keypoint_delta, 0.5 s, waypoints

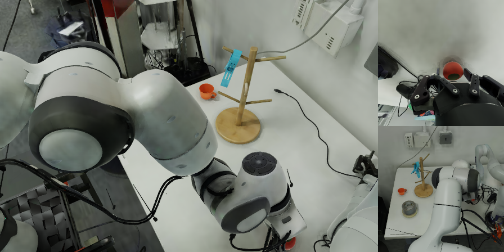R 265 842 269, 36 92 -15, 39 0 92, 75. Camera 865, 0 78 62, 100 0 0

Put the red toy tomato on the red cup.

R499497501524500558476500444
